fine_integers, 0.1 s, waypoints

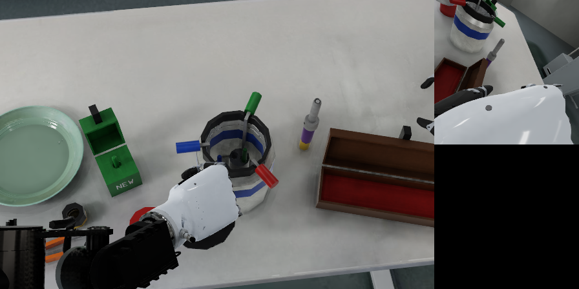R 504 -292 172, 42 80 -42, 83 -15 54, 44, tips -27 111 189, -31 177 207, -38 125 157, -59 130 148, -79 136 140. L 370 63 135, 30 10 -95, 36 -93 2, 13, tips 10 120 196, 12 168 202, 23 127 151, 45 133 145, 66 138 140. Camera 82 64 888, 47 -4 -88, -8 -100 0
50393,-29205,17249,-16048,-18662,-15328,4432,-2702,11056,18861,-3140,17668,20720,-3825,12488,15712,-5863,13044,14837,-7896,13645,14031,37028,6330,13544,-30020,-5696,-4998,1261,977,12032,19561,1234,16835,20185,2290,12708,15062,4452,13290,14538,6593,13773,14031

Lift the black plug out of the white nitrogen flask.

50442,-29135,17154,-16021,-18685,-15318,4309,-2702,11048,18864,-3140,17668,20720,-3825,12488,15713,-5863,13044,14837,-7895,13645,14031,34868,4504,7944,-30468,-4408,-4875,0,975,12037,19560,1234,16822,20182,2290,12708,15062,4452,13290,14538,6593,13773,14030
